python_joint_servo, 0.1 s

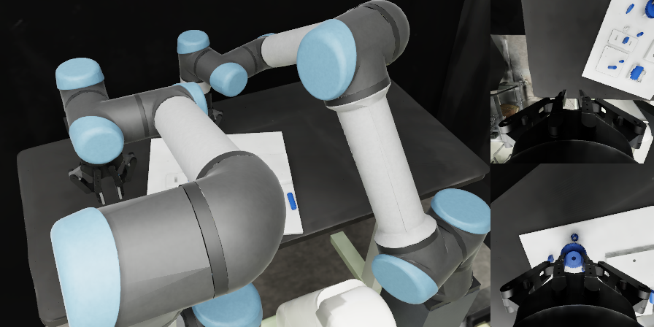R joints -162 -56 88 -122 -90 49, 599 87 73, 1 1 -100, -52 -85 -1, 31. L joints -182 -109 126 -107 -90 -2, 342 371 209, -1 0 -100, 0 -100 0, 27. Camera -441 413 974, 67 -30 -68, -41 -91 0
right.servo_j([-2.823, -0.975, 1.528, -2.130, -1.568, 0.862])
right.gripper.move(0.031)
left.servo_j([-3.180, -1.895, 2.201, -1.873, -1.569, -0.041])
left.gripper.move(0.027)

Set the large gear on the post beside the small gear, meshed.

right.servo_j([-2.823, -0.974, 1.533, -2.133, -1.568, 0.863])
right.gripper.move(0.000)
